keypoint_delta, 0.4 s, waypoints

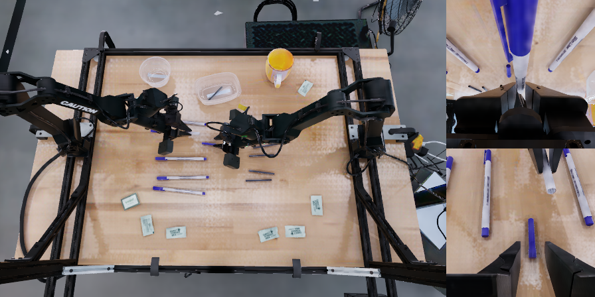R -26 939 327, -76 64 10, 13 0 99, 20. L -119 923 354, 75 66 -5, 6 1 100, 8. Camera 972, -1 95 31, 100 1 0

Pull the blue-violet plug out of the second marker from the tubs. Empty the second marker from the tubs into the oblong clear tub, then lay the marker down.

R500500500499500496501500504 L542457586466514566485514585
